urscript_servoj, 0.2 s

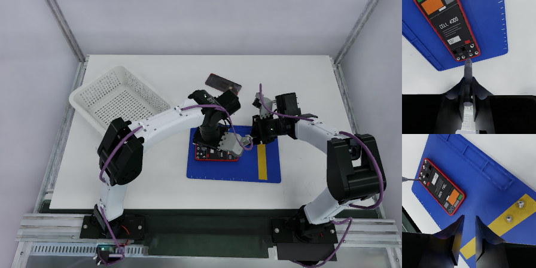R joints 12 93 50 -17 -32 -5, 307 -153 53, 29 61 -73, 50 -75 -43, 23. L joints -51 114 99 -69 4 62, 260 19 110, -1 -12 -99, -92 38 -4, 14. Camera -157 15 946, 48 1 -88, 2 -100 -1
servoj([0.2028, 1.6244, 0.8723, -0.2960, -0.5667, -0.0902]) # right
rq_move(192) # right
servoj([-0.8926, 1.9878, 1.7293, -1.2101, 0.0736, 1.0770]) # left
rq_move(216) # left

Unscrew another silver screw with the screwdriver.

servoj([0.1849, 1.5815, 0.7634, -0.1143, -0.7681, 0.1510]) # right
rq_move(191) # right
servoj([-0.9007, 2.0048, 1.7317, -1.2194, 0.0845, 1.0927]) # left
rq_move(255) # left
